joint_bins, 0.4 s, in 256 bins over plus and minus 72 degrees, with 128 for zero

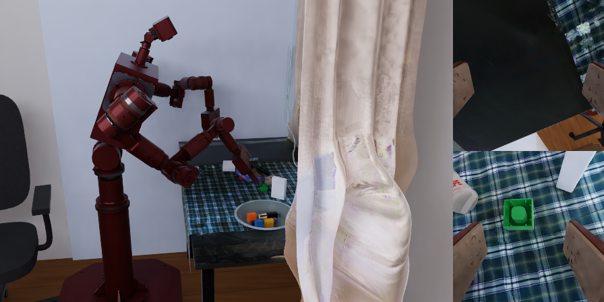R joints 155 -113 -112 -67 -21 85 41, 498 -52 70, 57 -4 -82, -20 -97 -9, 51. L joints 3 50 -20 -115 -72 97 -41, 358 351 118, 5 -6 -100, -47 -88 2, 74. Camera 119 -1829 850, 13 93 -34, 99 -14 0

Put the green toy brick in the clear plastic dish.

131 128 126 131 130 129 131 176 128 128 128 128 128 128 128 255
